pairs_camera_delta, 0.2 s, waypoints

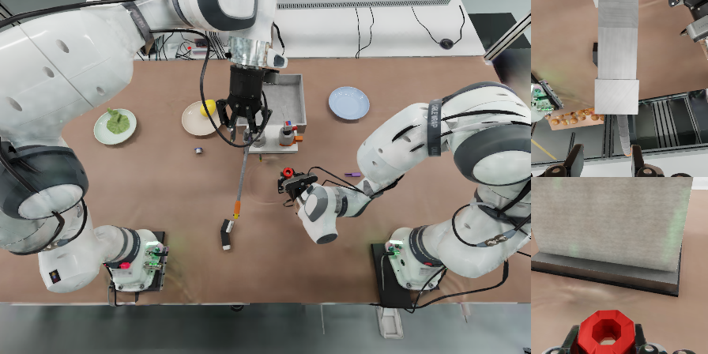R 94 -15 947, -27 -59 76, 95 -30 10, 43. L -61 -97 579, -14 84 52, 97 23 -10, 40. Camera 937, -1 -35 -94

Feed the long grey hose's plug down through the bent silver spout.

R: position x=+0 y=+0 z=+0 rotation rx=+0.0 ry=+0.0 rz=+0.0 grip=-40 | L: position x=-43 y=+5 z=-22 rotation rx=+2.8 ry=+1.2 rz=+9.7 grip=-1
